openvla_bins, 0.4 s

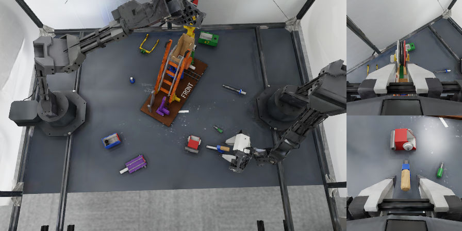R 199 136 930, -73 -2 68, 30 -91 30, 42. L 43 -331 746, 36 -37 86, 86 49 -15, 16. Camera 968, -1 -30 -95

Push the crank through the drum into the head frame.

128 128 129 128 128 128 173 128 128 128 128 128 128 0
